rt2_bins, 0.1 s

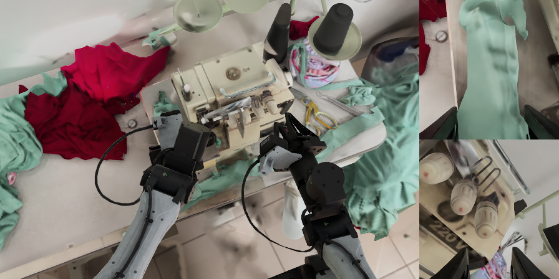R 319 -257 207, 99 -4 -13, 8 -60 79, 34. L 372 -24 141, 60 -6 -80, -10 -99 0, 52. Camera 62 7 1059, 31 -12 -94, -35 -94 0

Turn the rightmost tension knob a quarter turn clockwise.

0 129 128 129 129 127 128 164 128 128 126 128 129 128 129
